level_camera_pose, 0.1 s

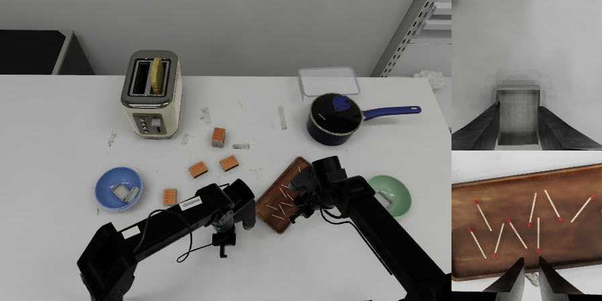R 218 849 321, -23 93 28, 77 0 63, 12. L 9 879 245, 16 99 -1, -3 0 -100, 33. Camera 902, 0 87 50, 100 -1 0
R554712330477593528577500563012 L502720311516599499497500400033

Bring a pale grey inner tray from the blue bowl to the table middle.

R554712330477593528577500563011 L502721311516599498497499400054
